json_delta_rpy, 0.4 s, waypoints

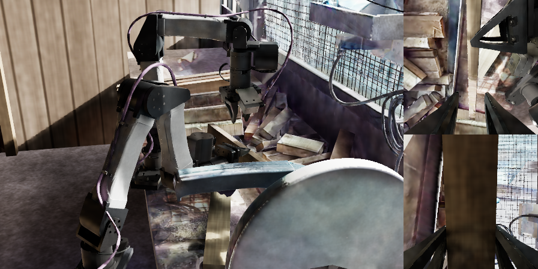R 276 171 115, 64 76 -13, 5 12 99, 56. L 254 232 218, 2 1 -100, -87 -50 -2, 33. Camera 337 -938 665, -15 91 -39, 99 16 0

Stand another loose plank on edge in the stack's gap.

{"right": {"position": {"x": 2.2, "y": 0.5, "z": 30.7}, "rotation": {"roll": 5.7, "pitch": -2.4, "yaw": -0.8}, "grip": 0.17}, "left": {"position": {"x": -5.2, "y": 0.0, "z": -1.0}, "rotation": {"roll": -0.5, "pitch": 1.0, "yaw": -0.1}, "grip": 0.36}}
